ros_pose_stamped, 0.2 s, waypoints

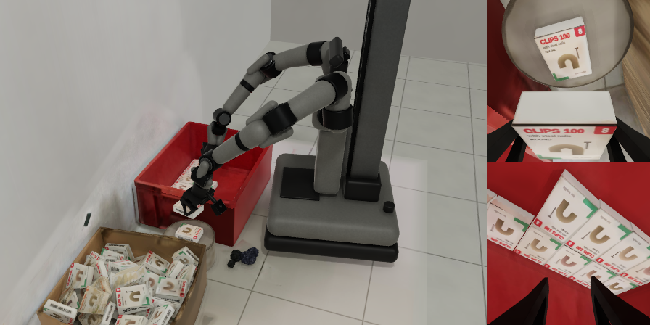R 490 -130 142, 34 -4 -94, -34 93 -16, 37. L 451 277 244, 34 -10 -94, 44 90 7, 62. Camera 93 1577 1354, 11 -82 -56, -99 -13 0
right_pose: {position: {x: 0.4903, y: -0.1298, z: 0.1418}, orientation: {x: -0.186, y: 0.967, z: -0.050, w: 0.166}}
right_gripper: {position: 0.0367}
left_pose: {position: {x: 0.4507, y: 0.2770, z: 0.2442}, orientation: {x: 0.226, y: 0.958, z: -0.008, w: 0.178}}
left_gripper: {position: 0.0619}

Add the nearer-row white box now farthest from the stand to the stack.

right_pose: {position: {x: 0.4907, y: -0.1360, z: 0.1231}, orientation: {x: -0.111, y: 0.980, z: -0.046, w: 0.161}}
right_gripper: {position: 0.0360}
left_pose: {position: {x: 0.4484, y: 0.2806, z: 0.2253}, orientation: {x: 0.182, y: 0.968, z: -0.013, w: 0.174}}
left_gripper: {position: 0.0446}
